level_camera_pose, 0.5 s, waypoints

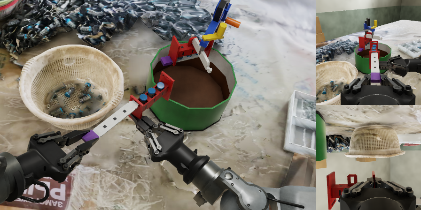R 46 697 448, -74 1 68, -68 0 -74, 5. L -37 638 353, 63 40 67, 73 -1 -68, 22. Camera 851, 12 82 56, 99 -14 0
R511674362426501568432500426005 L491660338563540567573499432022

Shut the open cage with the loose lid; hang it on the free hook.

R511674362426501568432500426000 L492660340562540567573499432000
